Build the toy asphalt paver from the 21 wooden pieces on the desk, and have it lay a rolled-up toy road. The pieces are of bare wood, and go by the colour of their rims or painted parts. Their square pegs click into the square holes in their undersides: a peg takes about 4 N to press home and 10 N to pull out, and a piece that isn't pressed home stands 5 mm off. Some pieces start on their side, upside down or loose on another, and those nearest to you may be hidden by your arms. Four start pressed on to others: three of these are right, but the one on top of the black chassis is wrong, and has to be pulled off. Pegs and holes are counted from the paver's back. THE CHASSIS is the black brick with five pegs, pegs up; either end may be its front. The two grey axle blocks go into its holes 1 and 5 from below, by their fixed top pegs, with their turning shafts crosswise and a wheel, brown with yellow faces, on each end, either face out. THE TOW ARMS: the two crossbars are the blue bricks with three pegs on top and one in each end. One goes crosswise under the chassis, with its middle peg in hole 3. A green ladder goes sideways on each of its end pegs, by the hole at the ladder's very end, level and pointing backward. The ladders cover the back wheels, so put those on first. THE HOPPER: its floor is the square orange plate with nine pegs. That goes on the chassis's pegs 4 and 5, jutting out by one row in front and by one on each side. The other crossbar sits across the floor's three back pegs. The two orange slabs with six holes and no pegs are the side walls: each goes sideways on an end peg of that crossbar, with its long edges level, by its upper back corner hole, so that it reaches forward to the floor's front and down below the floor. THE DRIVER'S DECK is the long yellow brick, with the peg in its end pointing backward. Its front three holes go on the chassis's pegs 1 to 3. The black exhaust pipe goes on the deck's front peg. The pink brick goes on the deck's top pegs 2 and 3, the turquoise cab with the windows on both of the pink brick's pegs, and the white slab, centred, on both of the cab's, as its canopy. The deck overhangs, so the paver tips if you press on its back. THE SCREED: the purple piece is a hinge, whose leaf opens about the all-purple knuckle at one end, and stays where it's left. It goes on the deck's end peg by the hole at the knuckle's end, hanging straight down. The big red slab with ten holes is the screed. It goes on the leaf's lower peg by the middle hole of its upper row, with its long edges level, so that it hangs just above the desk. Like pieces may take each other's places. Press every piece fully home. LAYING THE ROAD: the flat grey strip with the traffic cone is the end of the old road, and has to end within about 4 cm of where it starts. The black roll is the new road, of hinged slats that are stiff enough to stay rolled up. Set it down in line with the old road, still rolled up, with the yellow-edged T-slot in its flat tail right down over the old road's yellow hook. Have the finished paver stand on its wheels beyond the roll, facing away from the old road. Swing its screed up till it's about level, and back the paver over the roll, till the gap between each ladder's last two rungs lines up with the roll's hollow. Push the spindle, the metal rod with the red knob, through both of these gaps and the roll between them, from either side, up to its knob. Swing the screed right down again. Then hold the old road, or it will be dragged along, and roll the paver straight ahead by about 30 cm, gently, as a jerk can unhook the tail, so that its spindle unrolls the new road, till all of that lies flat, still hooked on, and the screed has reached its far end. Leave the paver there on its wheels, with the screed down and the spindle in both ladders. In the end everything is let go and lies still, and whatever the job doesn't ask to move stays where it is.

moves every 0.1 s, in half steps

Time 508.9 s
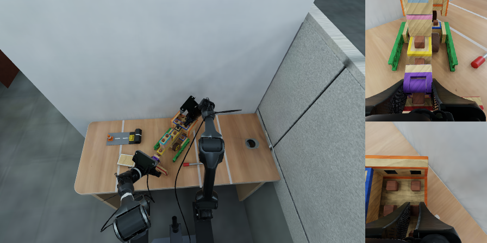C556 R506731415459587528556499583013 L464735351544559567584498446031

R497500499498498501490 L492496486498496492490
L486490478495502496490
L480488477491506500490
R508500502 L479486477490510503490
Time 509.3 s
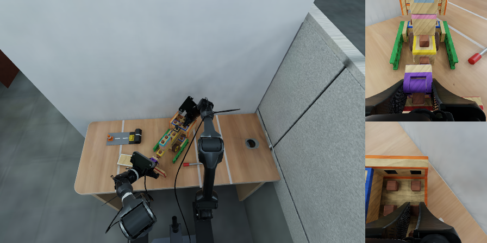C556 R504732414458587526553500585013 L462735349546560566584495446031

R513500507500506500490 L485484481492510502490
R513500507500508500490 L495480491494514506490
R510500506500508500490 L504480498492518507490
R510500506500506500490 L510484506496514505490
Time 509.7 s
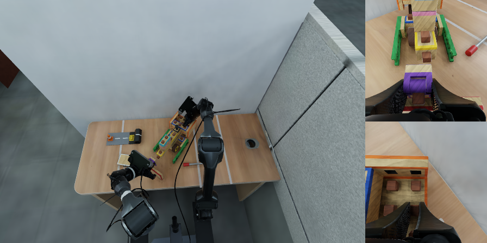C556 R504732414458587526553500585013 L460733347547566559580496440031

R509500504 L514490508498508501490
R507500505 L516496512
R506500503 L509496513
R506500503 L504494511
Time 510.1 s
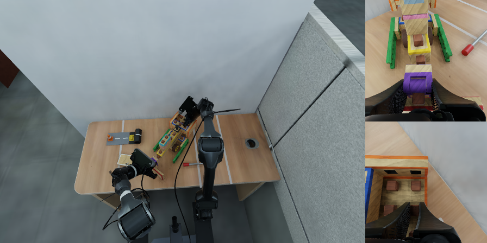C556 R504732414458587526553500585013 L462733348548567557578498437031

R505500502 L500494509
L501494506
L501494506
L501494506
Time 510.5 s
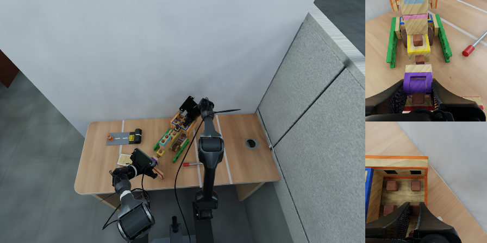C556 R505732414459587526554500584013 L462733348548566557578497437031

L501494506
L500496504
L499496503
hold
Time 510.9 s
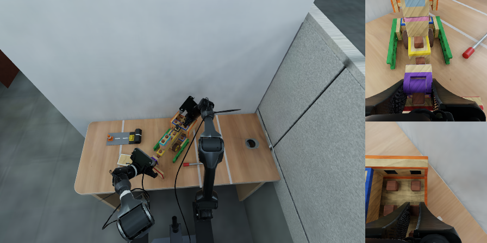C556 R505732414459587526554500584013 L462733349548566558578497438031

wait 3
L500494504498500501490
L501486506496502502490
L503490510
L505498509
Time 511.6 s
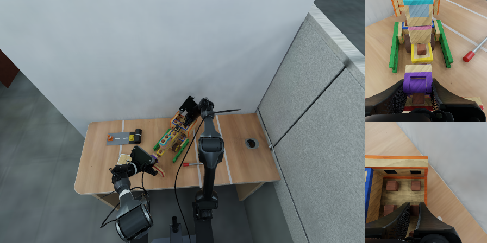C556 R505732414459587526554500584013 L463730350549566557578496438031

L507504508
L507504508
R496500497 L506502506
R495500498 L505500504
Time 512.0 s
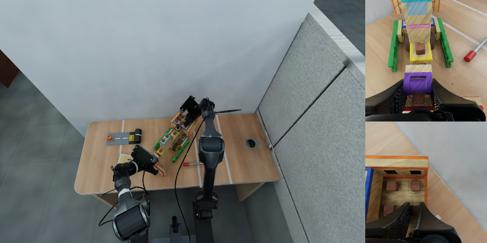C556 R506732415459587527556500583013 L463731351548567556578497438031

R495500498 L505502502
R495500498 L507502501
R495500498 L508502498
R495500498 L510504497
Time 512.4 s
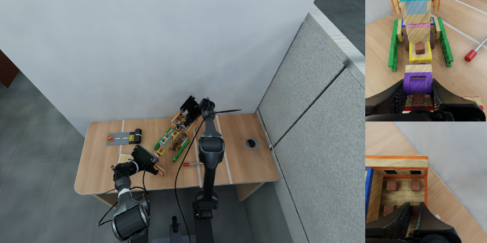C556 R506731415459587527556500583013 L463731352547568556578498437031

R495500498 L510506497
R495500498 L511508494
R495502498 L512508493
R495502498 L512510493
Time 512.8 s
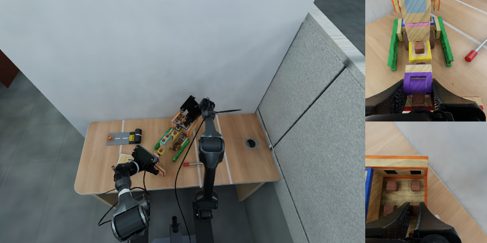C556 R506731415459587528556500583013 L464732352547568557578497438031

R495502496 L514510492
R495502496 L514510492
R496502497 L512508493504496495490
R495502496 L511506496510490493490
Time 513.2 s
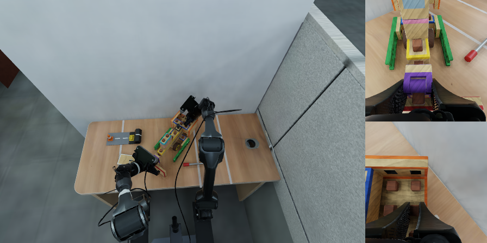C556 R506731415459587528556499583013 L464733351547567558580496440031

R495502496 L510502497513488491490
R496502497 L507496501515486490490
R496502497 L505494502511492492490
R496502497 L505492502509496495490
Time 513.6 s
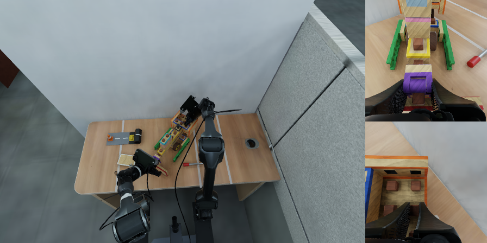C556 R506731415459587528556499583013 L465734351545562564584496445031

R496502497 L505492502506500499490
R496502497 L504492500
R498502496 L504492500
L505492502
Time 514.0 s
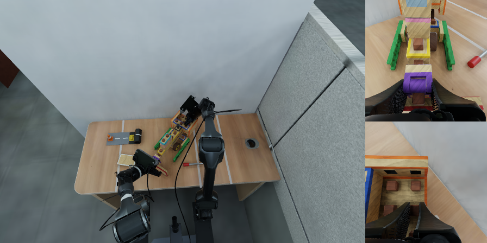C556 R506731415459587528556499583013 L465734351545562565584496445031

L505492502
L505494502
L504494500
L504494500
R484504484493496504490 L507492510503500496490
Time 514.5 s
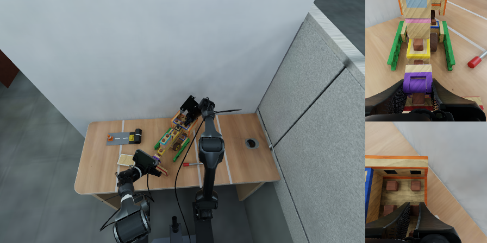C556 R506731415459587528556499583013 L465734351544561565584497446031

R471510468488492507490 L512488518
R459512454480490509490 L513484520505500493490
R446516438474486512490 L515478519506500490490
R446516438474486512490 L514476517506502490490
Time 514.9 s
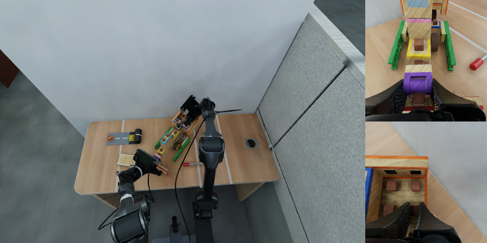C556 R507731416460587530556498583013 L465734352544561566585497447031

R446516438473484510490 L512478514505502493490
R453514443475486509490 L513480511505504493490
R452514442475486509490 L513480511504504491490
R464512454479490507490 L511484508503504494490
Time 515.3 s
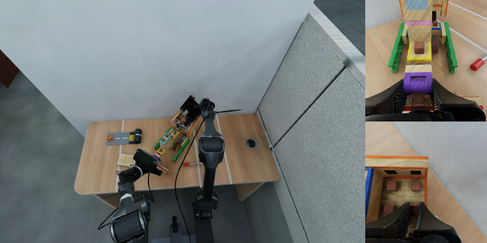C556 R506731415459587529556499583013 L465734352543561566585498447031

R471510463483492507490 L508486507502502495490
R477508469487494505490 L507488505
R482506476489496504490 L507492505500502496490
R485506481490496503490 L506492503
R489504483492498502490 L506494503499502498490
R492504489494498501490 L505496502
R495502491496500500490 L505496502
R498502496497500499490 L503498501
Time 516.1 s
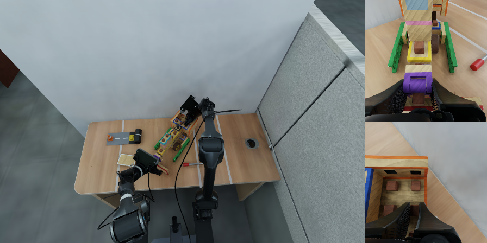C556 R506731416459587529555498583013 L465734352543561566584498446031

R498502496
R498502496 L504498500
R498502496 L504498500
R498502496 L504498500
R498502496 L504498500
R498502496 L504498500
R498502496 L504498500
R498502496 L503498501
R498502496 L504498500
R475508470487494505490 L510488510502502495490
R454514445476488511490 L518478520504502491490
R435518422465482515490 L521468523507502487490
R417522397455476518490 L523458526510502485490
R419524396455476518490 L520458523508504485490
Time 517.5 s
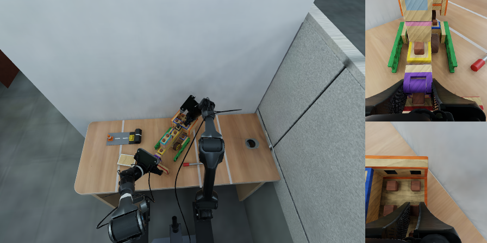C556 R506731416459586530555497583013 L466734353543561566584499446031

R420522398457478517490 L519460522508504485490
R422522399457478517490 L519460522508504485490
R421522400457478517490 L519460522508502486490
R464512451479490507490 L510480510502502492490
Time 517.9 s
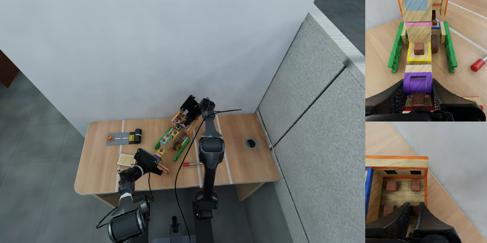C556 R506731416459586530555497583013 L466735353543561566584498446031

R508500502499502498490 L502500499497502499490
R503504496
R498506492 L504496503
R496506493 L504496503
R496506493 L504496503
R496506493 L504496503
R496506493 L504496503
R498506492 L504496503
R498506492 L504496503
R480508477489496504490 L504490507497502499490
R465512460481492508490 L505482509496504500490
R453514446476488511490 L508478514498502496490
R444516435471484514490 L509474516
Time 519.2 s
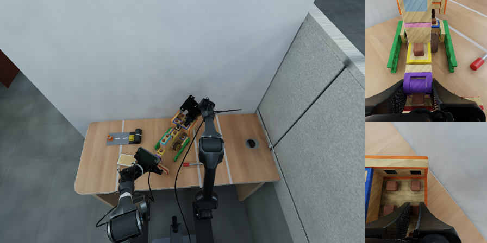C556 R506731416459586529555498584013 L466734353543563564584498445031

R446516434470484512490 L510474518503500494490
R440518428466484514490 L511470519505500493490
R435518419465482515490 L511468519507500492490
R433520414463480516490 L511466521507500492490
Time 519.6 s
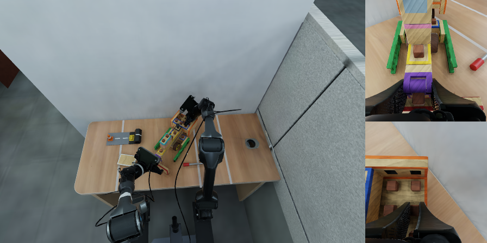C556 R506731416459586529554498584013 L466734353543564564584498446031

R428520409459480517490 L512464523509500491490
R425520404457478517490 L512462523508500489490
R425520404458478516490 L512464523508502489490
R421520400457478517490 L513462525508500489490
R418522395455478518490 L514458526509500488490
R414522392453476519490 L515456528509500488490
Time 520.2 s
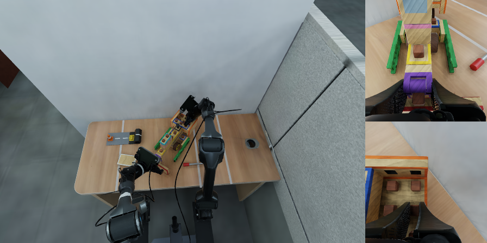C556 R506731416459586529554497584013 L467734353543564564584498446031

R414522392453476519490 L514456526509502488490
R415520394453476519490 L514456526509500488490
R415520394453476519490 L514456526509502488490
R415520394453476519490 L514456526509502488490
R416522391453476519490 L514456526509502488490
R416522391453476519490 L514456526509500488490
R414522392453476519490 L514458526509502488490
R415520394453476519490 L514456526509502488490
R415520394453476519490 L514456526509502488490
R415520394453476519490 L514456526509502488490
R414522392453476519490 L514456526509500488490
R416522391453476519490 L514456526509500488490
R416522391453476519490 L514456526509502488490
R415520394453476519490 L514456526509502488490
R428520409460480515490 L512462523508502489490
R441522425466484514490 L511468521507502492490
R454520441473488510490 L509474516504502495490
R464518454479490507490 L506480515
R467518456479492507490 L506480515
R474516464483494507490 L504484511503502496490
R480514472487496505490 L503488510502502499490
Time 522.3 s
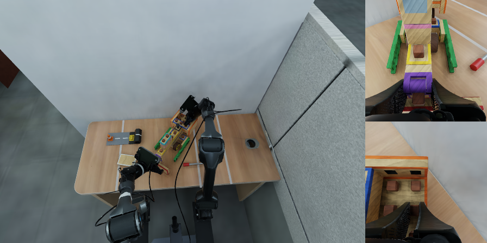C556 R506730416459586529554497584013 L467734354543564564584498446031

R484512479489498504490 L503490510
R489510483490498503490 L502490508
R490510485490498503490 L502492508
R493510488492500502490 L501492506500502500490
R496508493494502501490 L501494506
R500508496496502500490 L500496504
R504506500498502501490 L500498504498502501490
R505506502 L499498503
R505506502 L500498504
R505506502 L500498504
R505506502 L500498504
R505506502 L500498504
R505504502 L499498503
R505504502 L500498504
R505504502 L500498504
R504504500
R503504501
R503504501
R503504501 L499498503500502500540
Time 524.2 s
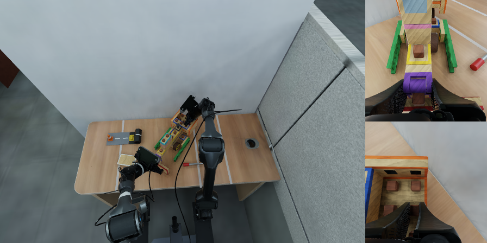C556 R506731416459586529555498584013 L467734354543564564584498445034

R503504501 L499498503500502500540
R503504501 L499500503498502501540
R511500508 L498508496496500502540
R515498510504506498490 L499510494496500502527
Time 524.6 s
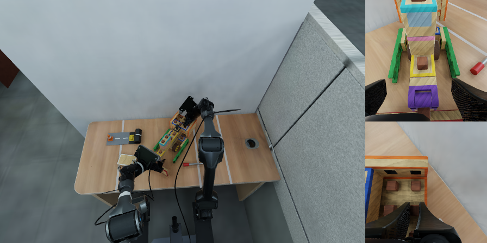C556 R504732414457587526553500585013 L467732355544562565583498445091

R514498508504506498490 L498510492497500504513
R511498508504504498490 L499508494
R509498509 L499510494
R509498509 L498508496
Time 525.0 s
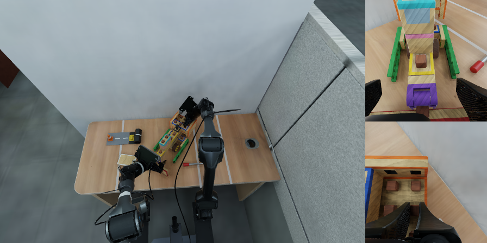C556 R504732414457587526553500585013 L467733355544563564583499444098

R508498507 L498506496
R508498507 L499504498
R506498506
R503498505 L493490490
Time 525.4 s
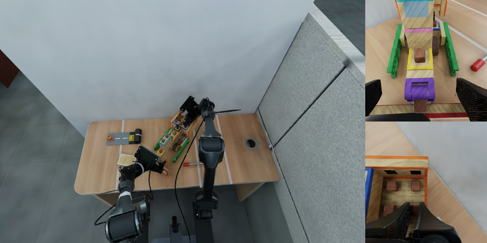C556 R505732415458587527554500584013 L467734354543564564583499445098

L487478480
L475460463498502501500
L468444454499506503500
L464450467492516523500
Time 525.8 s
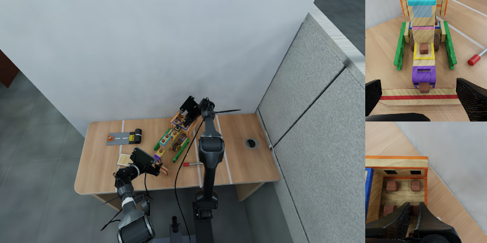C556 R505732415458587527555500584013 L462729349542566562583500445098

L464466481484524538500
R504496503502502499490 L462478498480528552500
R508494502504504498490 L460486506479530557500
R518494504504510498490 L458490511475530559500
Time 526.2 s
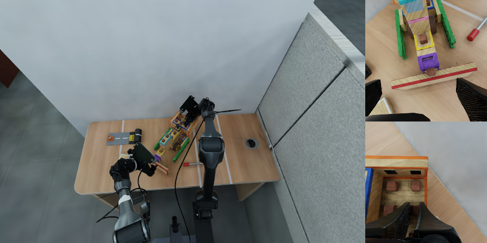C556 R506731415459587529555498583013 L457725348531582547570513430098

R527494504502516499490 L453492514476528561500
R538498500499522503490 L450490518478526560500
R549500498497528504490 L451490515478526560500
R557500496497532504490 L455496513476528561500
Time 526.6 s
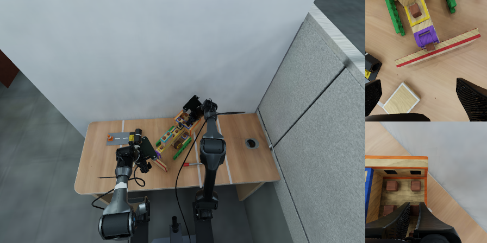C556 R512731416463586535565497576013 L451725350508595531551523417098

R560500493497532504490 L454502511474528562500
R561498494498532501490 L454512511477526558500
R563498495498530501490 L455520513478524555500
R563498495498528501490 L459524513481522549500
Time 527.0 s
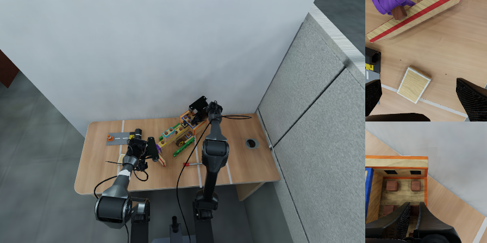C556 R522731417470586541577496564013 L445729352482597518529523407098

R564498497497526504490 L464524513484522545500
R563500498497522504490 L466524512484520543500
R561500499496520502490 L466526509483520544500
R558498498496520502490 L464528506483518544500
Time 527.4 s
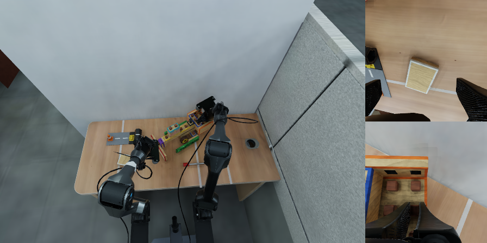C556 R532731417476586545585496552013 L440734355462591514511519403098

R557498496497518504490 L464528506483518544500
R559498500497516504490 L464528506483518544500
R562498501497516504490 L464528506483518544500
R561498499496518502490 L464526506483520544500
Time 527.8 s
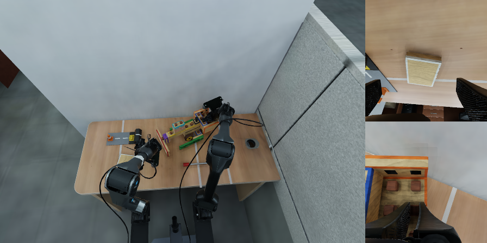C556 R542731418481586547590497543013 L436740356444582511497511401098

R559498495496518502490 L464526506483520544500
R560498488496520502490 L471520505486516537500
R560500481497524504490 L475514504489512531500
R558500473497528504490 L483504502493506520500
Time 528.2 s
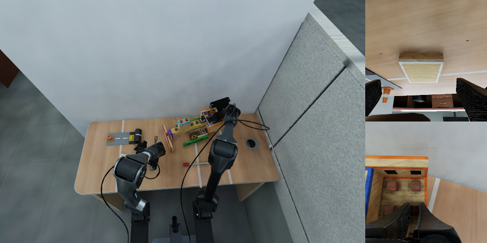C556 R551730417486586549594496534013 L433745357432572511487502401098

R555500468497530504490 L487496500495502512500
R549500464497530504490 L489494497497500506500
R543498463499528503490 L492492498
R535500463497526504490 L492492498
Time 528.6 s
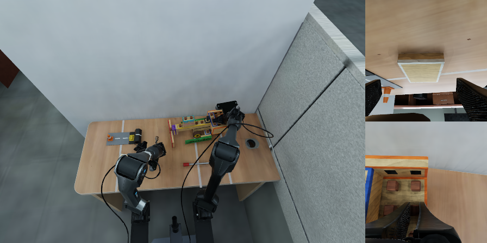C556 R560731412494586551599497516013 L432745357430570511485500401098

R527502465497522504490 L492492498
R515502474497514504490 L492494498
R507504480496510502490 L495496498
R502504487496504502490
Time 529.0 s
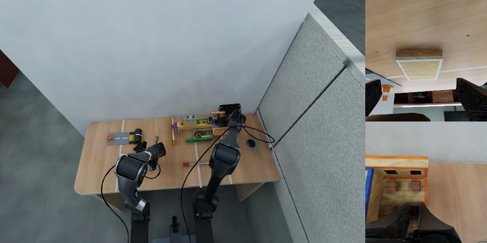C556 R563731410498586551600498508013 L432744357429569510485500401098

R501502490
R500502491
R500504491
R500502491
R500502491
R500502491
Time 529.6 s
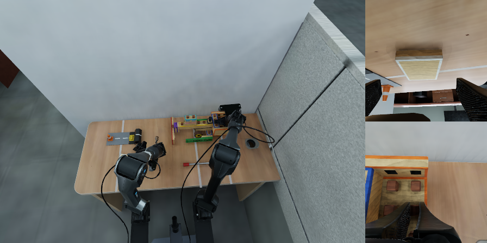C556 R563731409498586551600498507013 L431744357429569510485499401098

R501502493
R497502495
R495502496
R494502497
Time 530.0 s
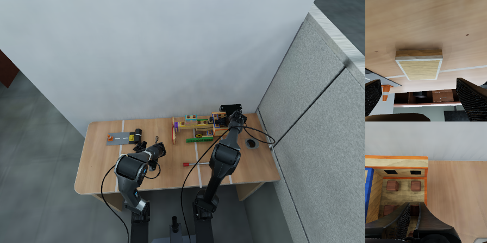C556 R564731409499586551600498506013 L431744357429569510485499401098

R494502497
R494502497
R494502497
R495502498
R495502498
hold
L494506501501500502491
L488510502501500502491
L479522503501500502495
L472532504
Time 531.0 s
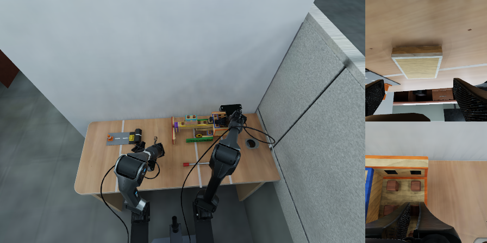C556 R564731409499586551600498506013 L429745357427568510485499401090

L470540507
L468542508
L473536510
L479532507
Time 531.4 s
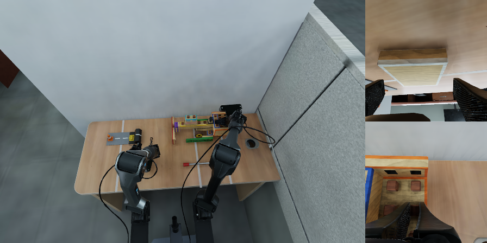C556 R564731409499586551600498506013 L423750357427568510485499401090

L491522505
L499516503
L503512501
L503510501
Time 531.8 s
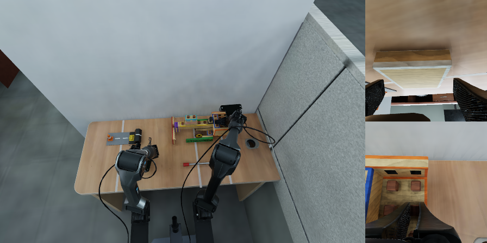C556 R564731409499586551600498506013 L422751358427568511485500401090

L504510500
L504508500
L502506499
hold
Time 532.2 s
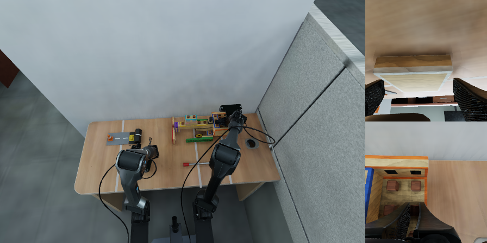C556 R564731409499586551600498506013 L422752358428568510485500401090

hold
hold
hold
L500498500501500502460
L500500500501500502460
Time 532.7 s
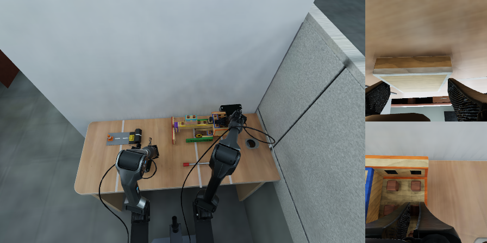C556 R564731409499586551600498506013 L422753358428568511485500401069

L500500500501500502460
L500500500501500502460
L500500500500500500460
L500500500500500500460
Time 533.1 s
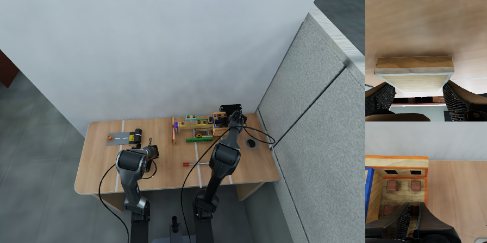C556 R564731409499586551600498506013 L422752358428568511486500401063

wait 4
L500476500
L500452500
L525416512504514500490
L551390527508528498490
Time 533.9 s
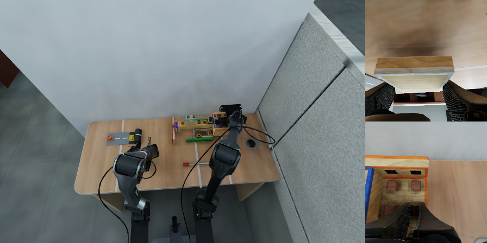C556 R564731409499586551600498506013 L424746358428568514481501402063

L574380540511540496490
L584380545513546495490
L588382545513548495490
L590382544513548495490
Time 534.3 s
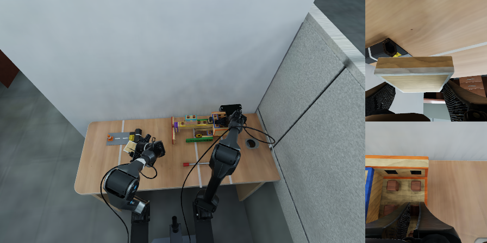C556 R564731409498586551600498506013 L438728366437568537456508410063

L590380544514550492490
L590380544514550492490
L590380544514550492490
L592378543514550492490
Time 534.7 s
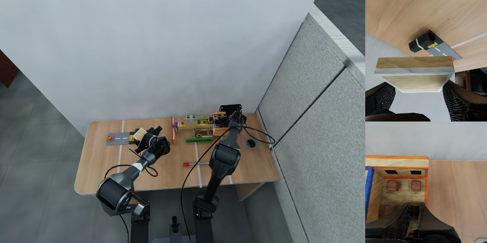C556 R564731409498586551600498506013 L452710373452566557434515427063

L597384545515552494490
L604390548515554494490
L618422554510554497490
L631450561507552501490
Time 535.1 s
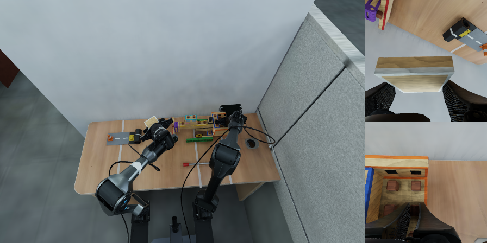C556 R564731409498586551600498506013 L465697379467564570419518445063

L639482563505550504490
L643496566503548505490
L643500566503546505490
L643498566504546507490
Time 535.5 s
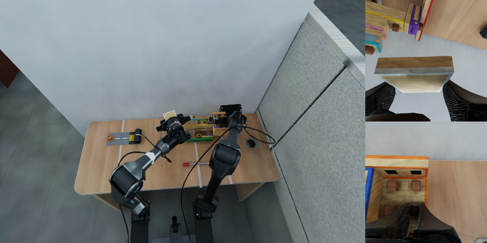C556 R564731409498586551600498506013 L489699391484563576406513470063

L644496563504546507490
L644496563503546505490
L606510549504534503490
L569526535505522497490
